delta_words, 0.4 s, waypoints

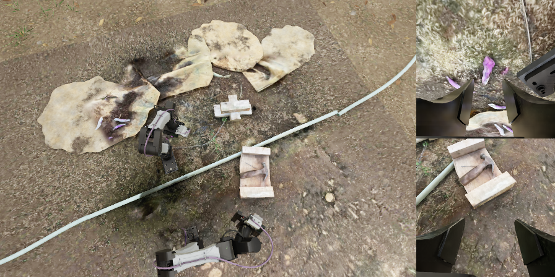R 200 1137 2, 45 43 78, 86 1 -51, 86. L -227 1311 510, 20 97 -11, -43 -2 -90, 49. Camera 1512, 0 94 33, 100 0 0

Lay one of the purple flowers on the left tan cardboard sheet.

R right 0 open 1 L left 6 down 11 away 4 tipaway 1 cw 1 tipleft 1 open 1
